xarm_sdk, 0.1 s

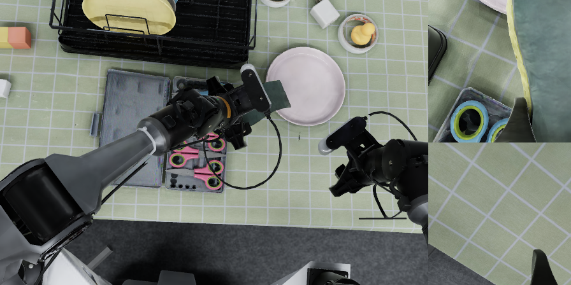R 236 -312 102, 0 0 -100, 65 -76 0, 37. L 337 -89 74, 23 -42 -88, -89 -46 -2, 53. Camera 144 17 864, 16 -7 -98, 8 -99 9
right.set_servo_cartesian([235.6, -312.1, 102.5, -180.0, 0.1, 40.2])
right.set_gripper_position(313)
left.set_servo_cartesian([337.2, -88.6, 73.7, -179.0, -28.7, -63.4])
left.set_gripper_position(451)

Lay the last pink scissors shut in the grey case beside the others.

right.set_servo_cartesian([235.7, -312.1, 102.3, -180.0, 0.1, 40.1])
left.set_servo_cartesian([374.6, -153.7, 68.0, -178.3, -32.0, -60.1])
left.set_gripper_position(109)
